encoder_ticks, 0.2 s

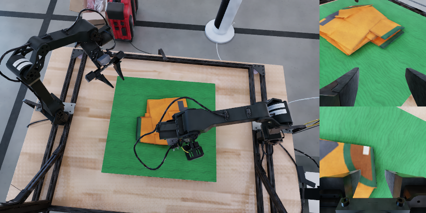R joints 10 113 96 -76 0 -13, -61 -102 130, 2 -4 -100, -92 -40 0, 48. L joints 57 98 70 -78 58 106, 135 197 188, -59 -63 -51, -74 67 3, 49. Camera -251 -3 971, 35 2 -94, 9 -100 1
2159,3337,3144,1188,2051,1895,48,2693,3163,2845,1158,2708,3259,49

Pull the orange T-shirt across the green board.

2160,3340,3098,1236,2053,1895,48,2693,3163,2845,1158,2708,3259,48
